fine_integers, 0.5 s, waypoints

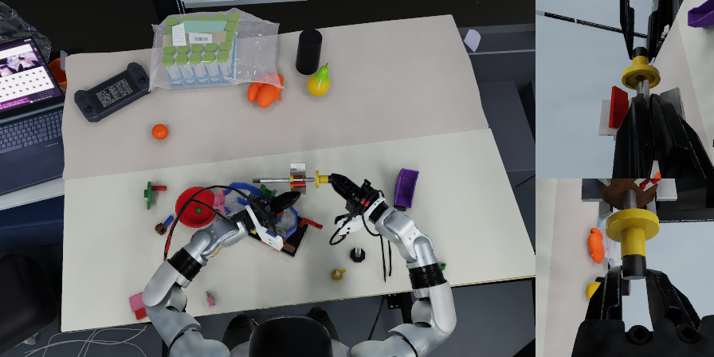R 381 -114 184, 71 68 -18, 17 7 98, 16. L 344 -25 182, 46 -89 0, -18 -9 -98, 3. Camera 64 33 1021, 36 0 -93, -1 -100 -1
38076,-11382,18382,8967,19070,16400,1562,34418,-2539,18207,-6976,19786,-20720,334

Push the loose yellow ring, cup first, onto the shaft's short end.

38074,-10790,18308,8906,19157,16389,0,34420,-2541,18214,-6951,19775,-20739,0
